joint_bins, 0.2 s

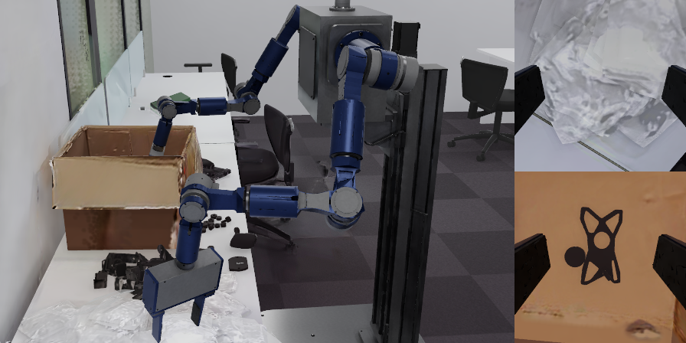R joints -60 82 74 -65 12 74 14, 627 -277 101, 32 0 -95, -4 -100 -2, 76. L joints -102 -54 104 -87 -49 80 50, 508 509 127, 15 -22 -96, -85 -53 -1, 86. Torso joints 646. Base. Camera 460 1603 867, -10 -93 -34, -99 11 0

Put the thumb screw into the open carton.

128 128 128 128 128 128 128 228 128 128 128 128 128 128 128 255 128 128 128 128
